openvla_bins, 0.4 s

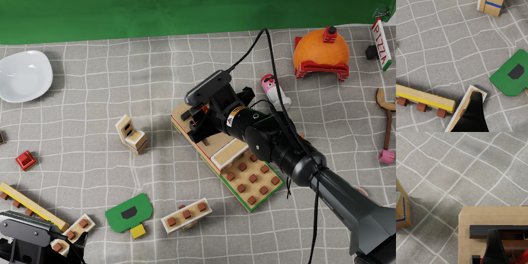R 11 -50 908, -46 -25 85, 76 -61 23, 42. L -218 166 754, 19 -34 92, 96 25 -11, 57. Camera 929, 0 -38 -92

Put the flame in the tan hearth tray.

127 128 127 129 128 127 79 128 128 128 128 128 128 147
